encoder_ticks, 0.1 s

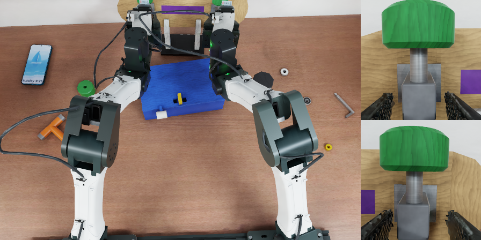R joints 18 132 87 37 23 3, 629 -110 171, 99 -9 -12, -9 -100 1, 48. L joints -15 134 90 36 -10 -1, 645 111 167, 99 -8 -13, -8 -100 0, 48. Camera 23 20 891, 37 0 -93, -3 -100 -1
2258,3546,3039,2468,2314,2080,48,1875,3578,3074,2459,1931,2039,48

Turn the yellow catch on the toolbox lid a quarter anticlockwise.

2273,3466,2939,2506,2317,2087,48,1869,3495,2970,2500,1927,2039,48
